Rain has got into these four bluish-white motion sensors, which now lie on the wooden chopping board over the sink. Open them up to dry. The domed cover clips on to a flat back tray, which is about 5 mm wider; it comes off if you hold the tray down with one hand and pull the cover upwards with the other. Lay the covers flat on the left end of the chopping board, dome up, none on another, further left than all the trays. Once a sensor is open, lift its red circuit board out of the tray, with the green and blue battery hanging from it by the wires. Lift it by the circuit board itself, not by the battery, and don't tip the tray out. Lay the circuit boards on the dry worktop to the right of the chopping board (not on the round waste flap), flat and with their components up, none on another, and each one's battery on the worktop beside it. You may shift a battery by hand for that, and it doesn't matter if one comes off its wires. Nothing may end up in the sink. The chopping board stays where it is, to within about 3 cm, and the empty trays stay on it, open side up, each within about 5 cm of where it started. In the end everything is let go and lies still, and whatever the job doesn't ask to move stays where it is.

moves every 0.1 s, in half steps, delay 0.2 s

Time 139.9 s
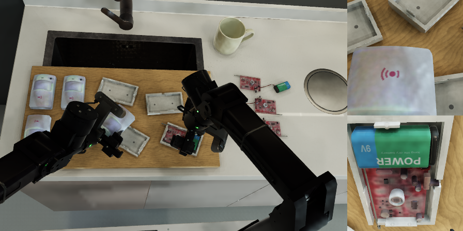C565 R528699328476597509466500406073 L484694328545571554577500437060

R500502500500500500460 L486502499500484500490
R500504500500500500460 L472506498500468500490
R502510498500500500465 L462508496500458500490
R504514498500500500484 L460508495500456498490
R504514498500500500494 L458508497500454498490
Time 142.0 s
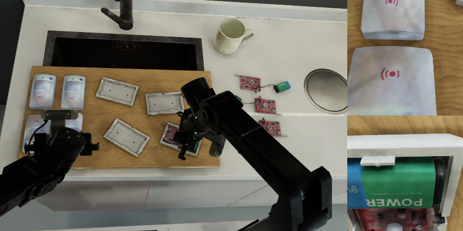C565 R528707327476597509465500406024 L455705325498570571600499505060

R502508500 L496522498
R502508498 L496520498
R502506500 L496512498
L498508496
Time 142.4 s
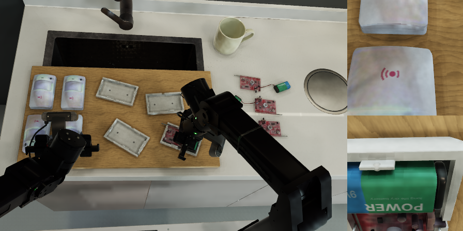C565 R529708327476597509465500406024 L455708325498570571600499505060

L496506496
L496506496
L496506496
L496506496
L498506496
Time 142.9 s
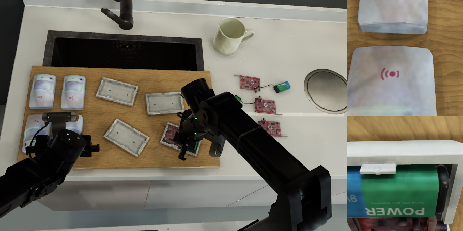C565 R529708328476597509465500406024 L455708325498570571600499504060

hold
hold
hold
R498500498500500500476
R498500498500500500476
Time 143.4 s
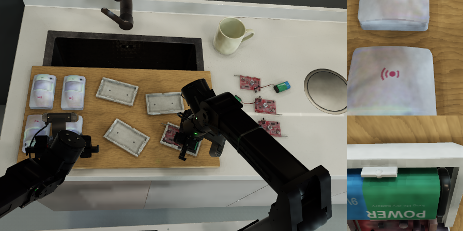C565 R529708327476597509465500406018 L455709325498570571600499504060

R500500500500500500488
R500500500500500500488
R500500500500500500488
R502498496
R504496494
R504486494
R502474494
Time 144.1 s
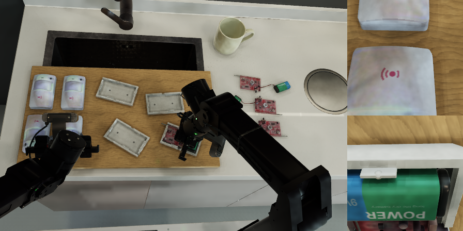C565 R529708327476597509465500406012 L455709325497570571600499504060

R502452498
R502434498
R502424496
R502424494
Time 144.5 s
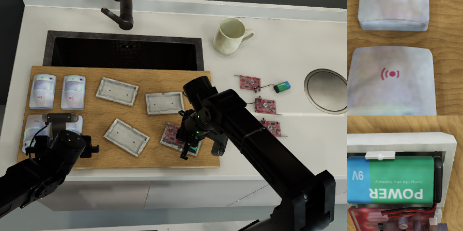C565 R529699327476597509465500406012 L455709325497570571600499504060

R502424494
R502424492
R503430490
R503438490
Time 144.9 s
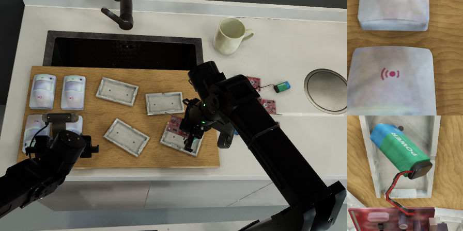C565 R529685328475596510466501406012 L455709325497570571600499504060

R502466492
R502490494
R500500496
hold
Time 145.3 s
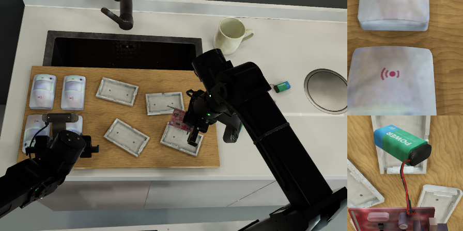C565 R530678327476597509466500406012 L455709325497570571600499504060

hold
hold
hold
hold
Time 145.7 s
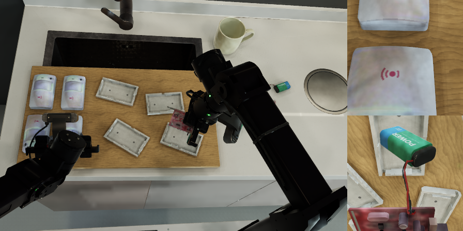C565 R530678326476597508466500406012 L455709325497570571600499504060

hold
hold
hold
hold
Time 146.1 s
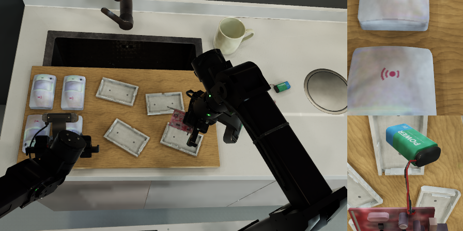C565 R530678326476597508466500406012 L455709325497570571600499504060

hold
hold
hold
hold
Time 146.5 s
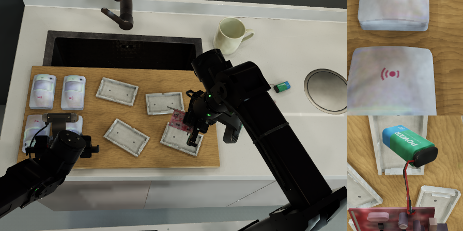C565 R530678326476597508466500406012 L455709325497570571600499504060

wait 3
R522500499502498502490 L500500500500500500514
R544502499504498502490 L500500500500500500511
R564502498504494500490 L500488504502500498507
R570504498504490500490 L505476508
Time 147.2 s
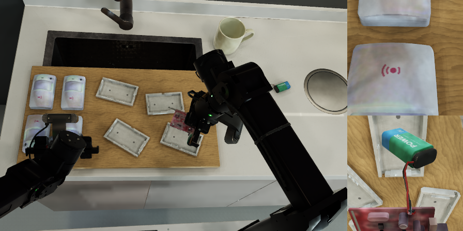C565 R535678326475597509465500406012 L454710324497572569600501504070

R566506496502490500490 L503472508
R566504494502488500490 L505462512506500496500
R568504494500486500490 L505454512506498496500
R575506493500484498490 L503450512506498498500
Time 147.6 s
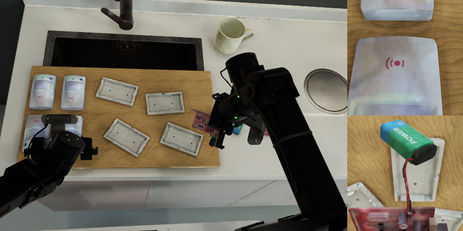C565 R547679326475596510469501405012 L454708323497573568600501503070

R547504493500486500490 L501464510506498498500
R547504493500486500490 L499458508508502499500
R559504494500486500490 L498444508508504499500
R575506493500486498490 L497432510508506497500
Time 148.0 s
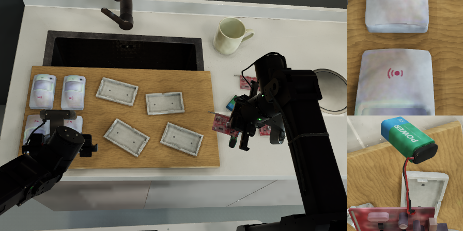C565 R558679326474596508475501403012 L454703323497573568600501503070

R546504495500488500490 L499452508506504498500
R546502497500488500490 L496460506506508498500
R560504496500488500490 L492456503506514498500
R574506495500486500490 L490446505508520499500
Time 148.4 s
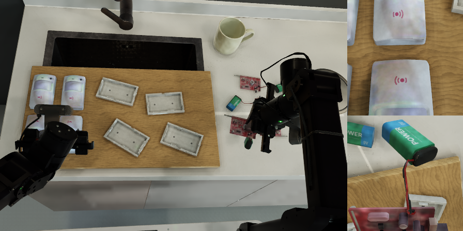C565 R572680325475597506481501402012 L452695323501573568600501498070

R546504495500488500490 L498458508506514500500
R546504495502488500490 L496464506506514500500
R560502496502488498490 L490460503506518500500
R576504495502486498490 L488452503508520499500
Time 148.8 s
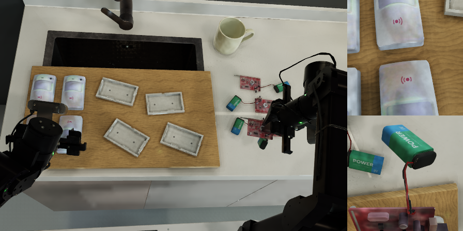C565 R583681325474597506486502401012 L450690322507573567599502488070

R548504495500488498490 L496462506508514499500
R549504493502488498490 L494462504508516501500
R561504494504486496490 L490458503508518501500
R576506495506486494490 L488450503508520501500
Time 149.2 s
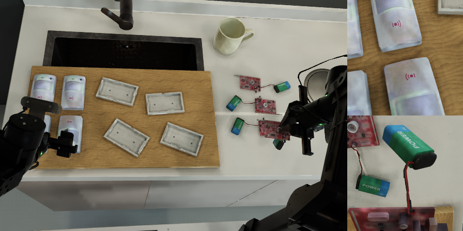C565 R592681325475597505491503400012 L448687321513574566598502479070

R548504497504488496490 L494462506508514499500
R548502495504490496490 L494462504508516499500
R560502496504488494490 L490458503508518501500
R576506495504488492490 L488450503508522501500
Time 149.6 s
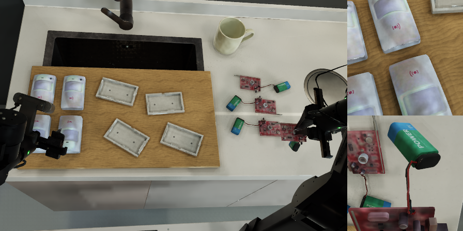C565 R606682324478597508498507400012 L445681320520574565595502468070

R548504495502490494490 L494462504508516501500
R546514495500492498490 L492460501508518501500
R556526496498494500490 L486454501508522501500
R557528494 L488452501508522501500
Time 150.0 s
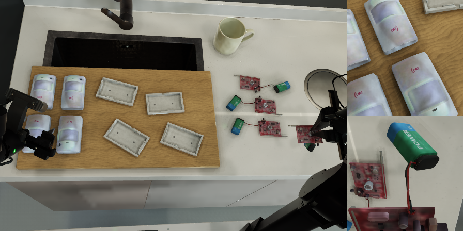C565 R617684324480598508502508400012 L442676319527574562591503458070

R510538497496496502490 L492458499508522501500
R470548498494496504490 L488458499508522501500
R452556499492496505490 L486454499508524502500
R474532500 L494466502508518501500
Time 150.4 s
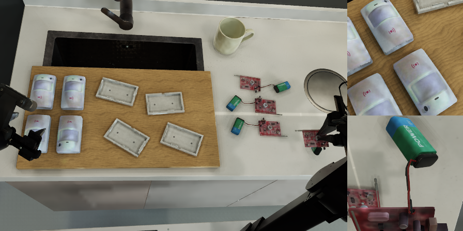C565 R617693323476597503504504400012 L439670318534574558585503447070

R472530500500502500490 L496466500508518501500
R458540497500502500490 L490460501508520501500
R446550499498500502490 L486454499508522502500
R444544500 L486454495508526502500
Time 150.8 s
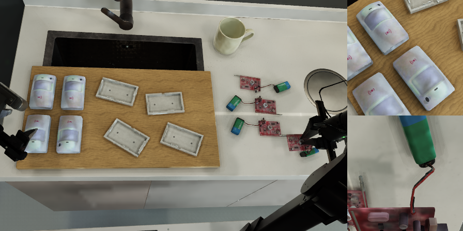C565 R610701322475597500505501400012 L436665317539574555579504438070

R448532501 L486454495508526502500
R452524501 L488460495508524501500
R462520502 L490462495506522500500
R470518502 L490464497506518500500
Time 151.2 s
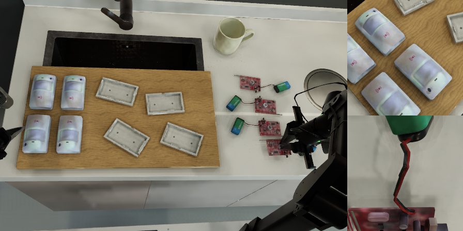C565 R601707322476597500505501400012 L433660316545574550571504430070

R476514500 L492468498508514501500
R480510499 L494472498508512501500
R486506499 L498476502508508501500
R488506499500502502490 L498478502508506501500
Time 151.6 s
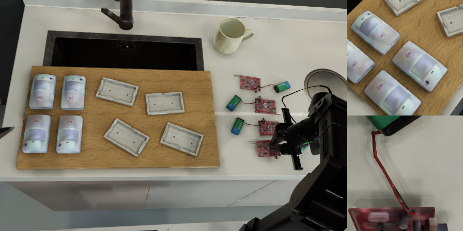C565 R596710322476597500505501400012 L431655314548575546565505424070

R488508499 L496476502506504498500
R486508499 L494476502506504498500
R486510499498500504490 L494476502506504498500
R488508497 L496478504508502501500
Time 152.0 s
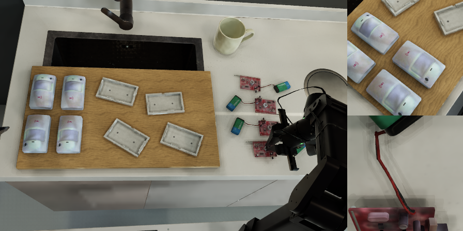C565 R594712322475597500504501400012 L430653314549575545563504423070

R492506498 L500482504508502501500
R496504498 L502486506508502499500
R498502498 L502488506506502498500
R498502498 L502488506506502498500
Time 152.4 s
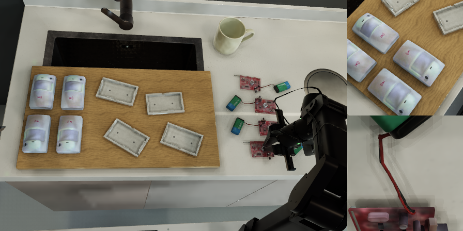C565 R593713322475597499504500400012 L429652313549575545563505422070

R496502498 L502488506508502501500
R498502498 L502488506508500501500
L502490506506500500500
L500494504
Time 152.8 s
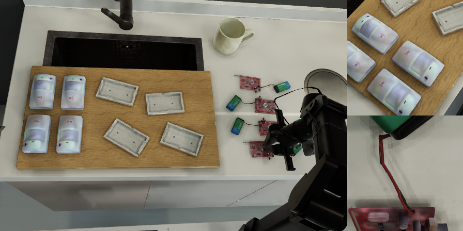C565 R592713322474597499504500400012 L429651314550574546562506422070

hold
hold
hold
R500488500500500500540
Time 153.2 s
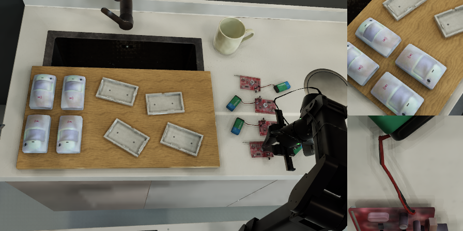C565 R592713322474597499504500400012 L429650314550573546562507422070

R500474500500500500540
R500448496500500498540
R499430492500500498538
R499412484509504489524
R500406476515506481510
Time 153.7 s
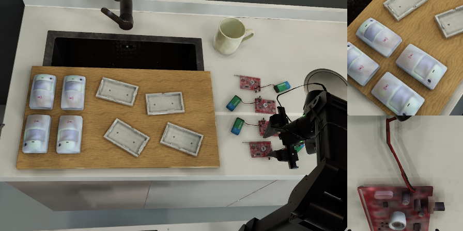C565 R592705322474597500504501400068 L429650314550573546562507422070

R502404476522508473500
R504410476522510471500
R506412476524512471500
R507414476524512469500
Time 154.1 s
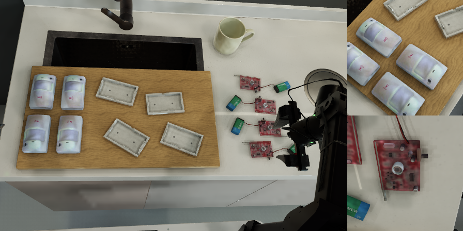C565 R592687318488598514501514401078 L429650314550573546562507422070

R507412476524512469500
R507412476524512469500
R507412476524512469500
R509412477526512470500
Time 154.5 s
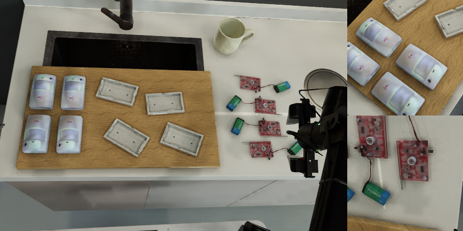C565 R591670314507595531500531405078 L429650314550573546562507422070

R509414479524512471500
R509414479524512471500
R511426481515510479500
R511434481509510487500
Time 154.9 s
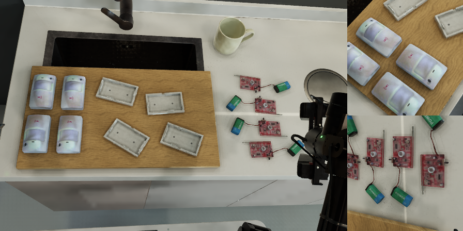C565 R591653310525586545502546411078 L429650314550573546562507422070

R509464489502506492500
R506486494
R506496498
R508494501
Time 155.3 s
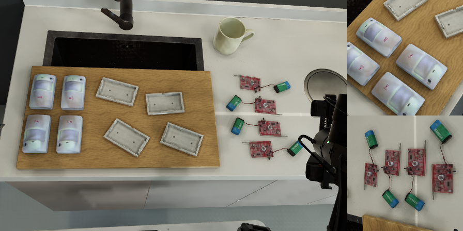C565 R592646308529583547502549413078 L429650314550573546562507422070

R508494501
R508494501
R506496502
R504498502
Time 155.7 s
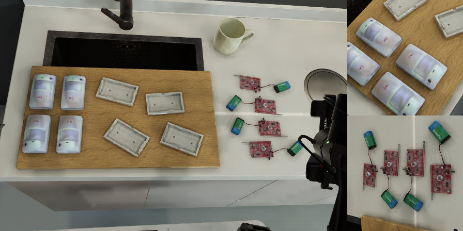C565 R592645308531583547502549413078 L429650314550573546562507422070

R502498502
hold
hold
hold
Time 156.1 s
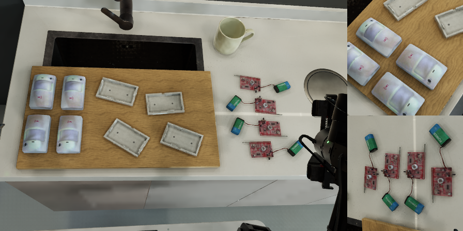C565 R592645308531582547502549413078 L429650314550573546562507422070

hold
hold
hold
hold
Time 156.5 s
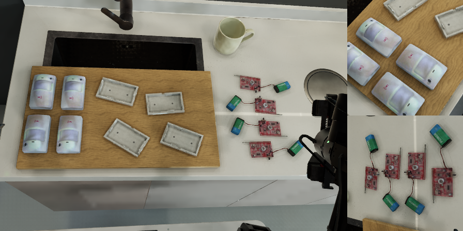C565 R593645308532582547502549413078 L429650314550573546562507422070

hold
hold
hold
hold
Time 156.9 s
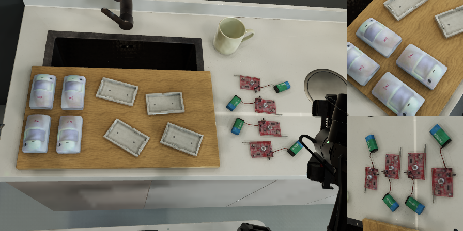C565 R593645308532582547502549413078 L429650314550573546562507422070

hold
hold
hold
hold
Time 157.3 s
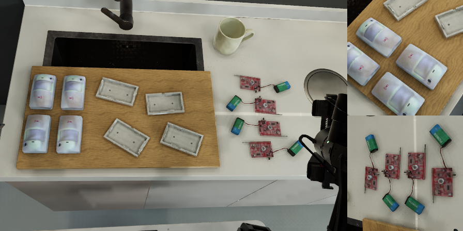C565 R592645308532582547502549413078 L429650314550573546562507422070

done
